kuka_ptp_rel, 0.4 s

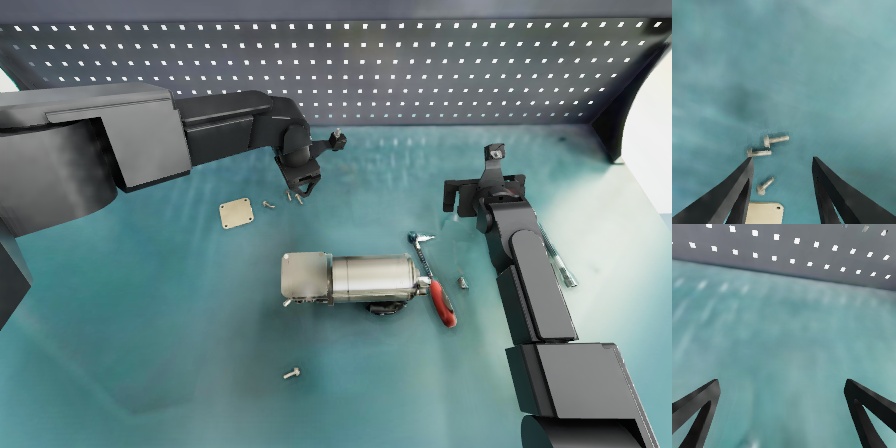R joints -6 8 1 -87 0 -1 35, 610 -265 75, 85 -9 -52, -2 -99 14, 99. L joints 64 -19 -93 58 66 -21 -65, 619 100 61, 0 -3 -100, -91 -42 1, 46. Torso joints 12. Base. Camera 217 26 578, 51 0 -86, -1 -100 0

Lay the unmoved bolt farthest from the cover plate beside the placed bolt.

R: GRIP(99.6)
L: PTP_REL {A1 -1.04, A2 1.75, A3 -0.39, A4 -4.85, A5 -0.89, A6 -0.57, A7 1.42}
SET_base({forward 0.0, left 0.0, turn_left -0.09})
